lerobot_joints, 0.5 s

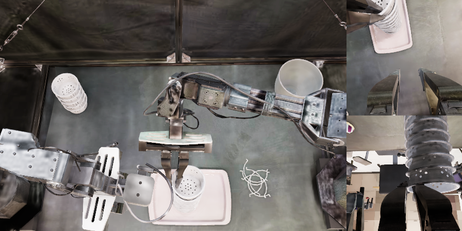R joints -17 30 -25 46 97 77, -13 16 222, -74 4 -67, -4 -100 -2, 3. L joints -8 -13 18 1 65 -2, -47 117 238, -5 -34 -94, -99 14 1, 28. Camera -172 11 955, 40 1 -92, 0 -100 -1
{"right_j1.pos": -16.8, "right_j2.pos": 29.7, "right_j3.pos": -24.8, "right_j4.pos": 45.9, "right_j5.pos": 96.6, "right_j6.pos": 77.0, "right_grip.pos": 5, "left_j1.pos": -8.5, "left_j2.pos": -13.4, "left_j3.pos": 18.1, "left_j4.pos": 1.1, "left_j5.pos": 64.8, "left_j6.pos": -2.2, "left_grip.pos": 43}

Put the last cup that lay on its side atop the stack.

{"right_j1.pos": -13.2, "right_j2.pos": 26.5, "right_j3.pos": -23.4, "right_j4.pos": 38.6, "right_j5.pos": 92.8, "right_j6.pos": 78.6, "right_grip.pos": 44, "left_j1.pos": -8.5, "left_j2.pos": -13.4, "left_j3.pos": 18.1, "left_j4.pos": 1.1, "left_j5.pos": 64.8, "left_j6.pos": -2.2, "left_grip.pos": 43}
